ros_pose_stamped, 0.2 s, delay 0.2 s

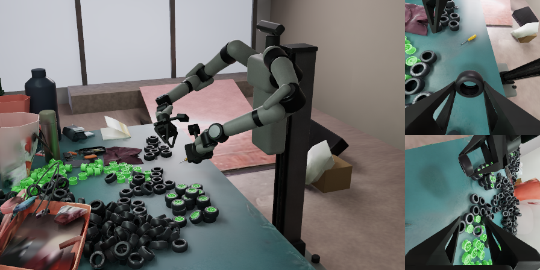R 431 -38 133, 5 79 -61, 59 47 66, 49. L 348 82 105, -16 -74 -66, -99 11 11, 49. Camera 907 1704 827, -32 -88 -34, -94 34 0
right_pose: {position: {x: 0.4309, y: -0.0379, z: 0.1332}, orientation: {x: -0.289, y: -0.849, z: -0.427, w: 0.114}}
right_gripper: {position: 0.0486}
left_pose: {position: {x: 0.3477, y: 0.0822, z: 0.1045}, orientation: {x: 0.623, y: -0.664, z: 0.236, w: 0.339}}
left_gripper: {position: 0.0492}

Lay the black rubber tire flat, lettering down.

right_pose: {position: {x: 0.4726, y: -0.0491, z: 0.1289}, orientation: {x: -0.325, y: -0.896, z: -0.291, w: 0.079}}
right_gripper: {position: 0.0495}
left_pose: {position: {x: 0.3518, y: 0.0860, z: 0.0882}, orientation: {x: 0.609, y: -0.741, z: 0.163, w: 0.230}}
left_gripper: {position: 0.0429}
